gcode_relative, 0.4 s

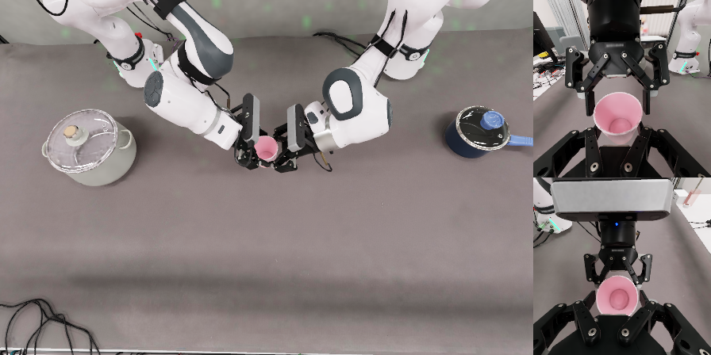R 453 -2 220, 0 59 -81, 100 0 0, 89. L 454 -2 189, 0 -82 -57, -100 0 0, 69. Camera 802 32 935, -35 -4 -94, 0 100 -4

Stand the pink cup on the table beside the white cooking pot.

T1 G91 G1 X-0.3 Y-0.5 Z-0.2
T2 G91 G1 X-0.3 Y0.1 Z0.3 A0.0 B0.0 C0.0 S29.1
